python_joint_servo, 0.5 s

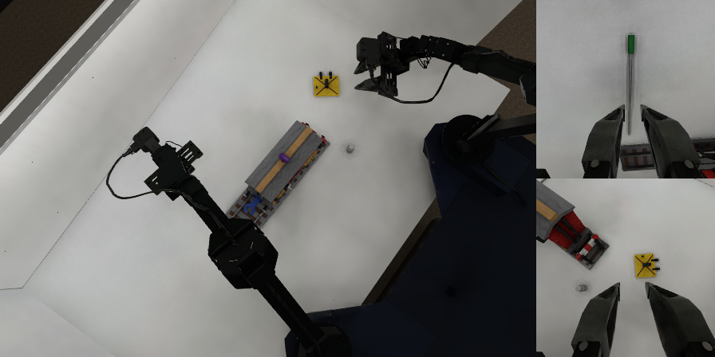R joints -15 -15 56 48 34 -86, 293 -277 160, 47 32 -82, 57 -82 0, 35. L joints -13 47 -22 0 65 -4, 517 172 59, 0 0 -100, -17 -99 0, 22. Camera 177 251 1280, 13 -17 -98, -80 -60 0
right.servo_j([-0.266, -0.260, 0.982, 0.835, 0.592, -1.494])
right.gripper.move(0.035)
left.servo_j([-0.232, 0.817, -0.387, 0.003, 1.135, -0.069])
left.gripper.move(0.022)

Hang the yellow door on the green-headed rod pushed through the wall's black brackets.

right.gripper.move(0.034)
left.servo_j([-0.227, 0.837, -0.400, 0.004, 1.117, -0.056])
left.gripper.move(0.021)
